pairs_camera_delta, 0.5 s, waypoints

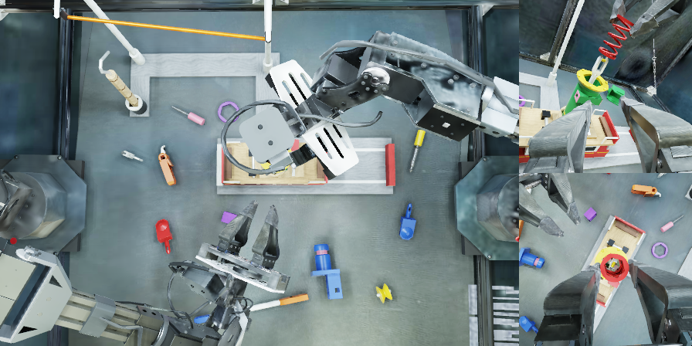R 27 -36 590, -42 34 84, -52 -85 8, 26. L 6 58 656, 32 -94 8, 81 22 -55, 26. Camera 857, -2 -8 -100

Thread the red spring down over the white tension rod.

R: position x=-1 y=-2 z=+0 rotation rx=+0.5 ry=+1.5 rz=+0.9 grip=-26 | L: position x=+0 y=+0 z=+0 rotation rx=+0.1 ry=+0.0 rz=+0.0 grip=+1
